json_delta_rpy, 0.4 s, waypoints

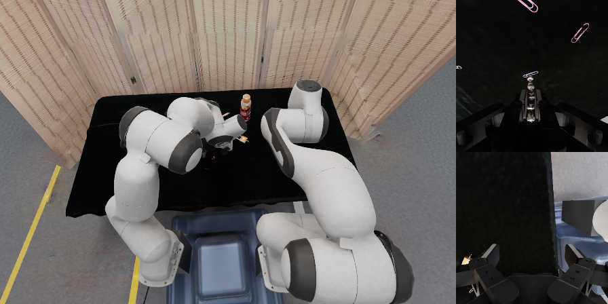R 319 -255 288, -5 -2 -100, -100 1 5, 85. L 435 144 68, 1 67 -75, -100 0 -1, 11. Camera -198 -44 1131, 51 2 -86, 4 -100 0

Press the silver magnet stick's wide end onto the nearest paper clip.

{"left": {"position": {"x": 4.5, "y": 58.1, "z": 37.3}, "rotation": {"roll": -30.0, "pitch": 0.7, "yaw": -0.3}, "grip": 0.00}}
